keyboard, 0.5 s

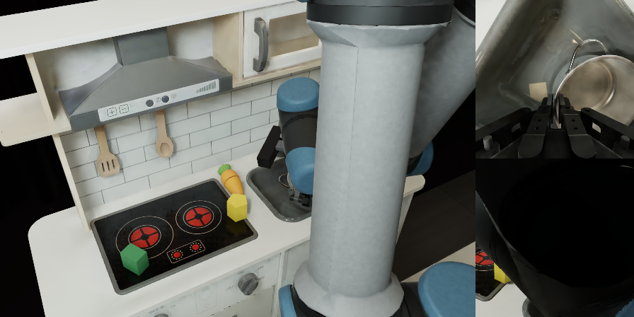R 149 652 675, 16 97 15, 40 -21 89, 6. Camera 641, 0 63 78, 100 0 0

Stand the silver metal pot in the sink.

> a4 r23 s2 j1 z18
